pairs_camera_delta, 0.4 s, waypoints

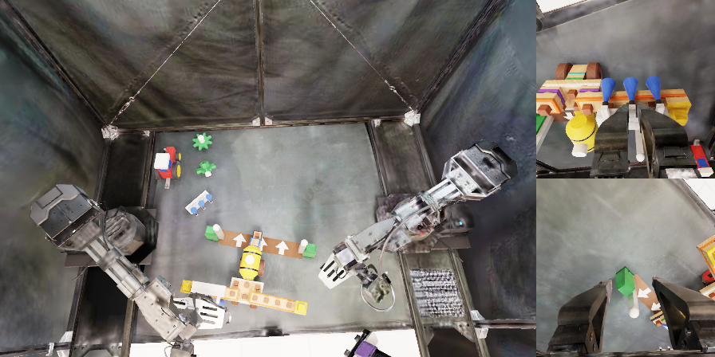R 181 236 834, 0 42 91, -76 60 -27, 47. L -168 328 835, 5 17 98, -99 -13 7, 8. Camera 1033, 0 -42 -91

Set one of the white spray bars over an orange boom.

R: position x=+0 y=+0 z=+0 rotation rx=+0.0 ry=+0.0 rz=-0.1 grip=+1 | L: position x=+0 y=+1 z=+5 rotation rx=+0.0 ry=+0.1 rz=+0.2 grip=-8
